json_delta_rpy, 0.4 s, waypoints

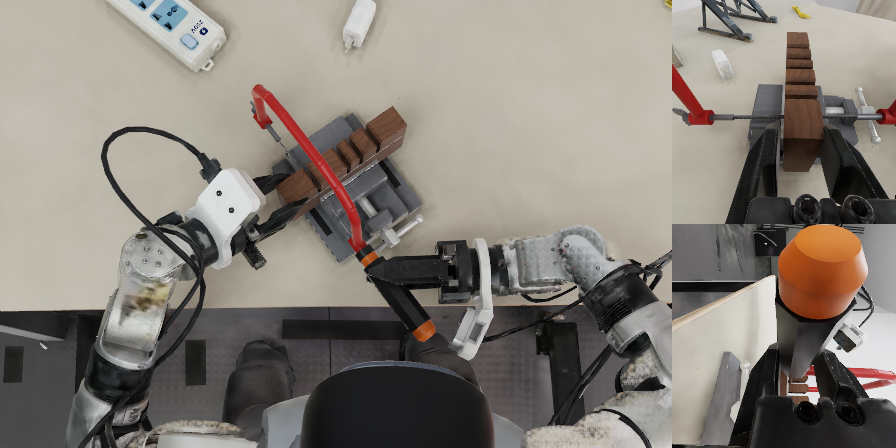R 195 0 80, -10 99 -2, 2 2 100, 24. L 273 94 93, 58 -72 -39, -78 -63 1, 26. Camera 59 37 934, 21 1 -98, 6 -100 0

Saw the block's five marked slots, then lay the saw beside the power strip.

{"right": {"position": {"x": 7.7, "y": 6.4, "z": 6.0}, "rotation": {"roll": 0.7, "pitch": -0.7, "yaw": -0.4}, "grip": 0.00}, "left": {"position": {"x": 0.2, "y": 1.3, "z": 0.0}, "rotation": {"roll": 0.2, "pitch": 0.6, "yaw": 0.5}, "grip": 0.00}}
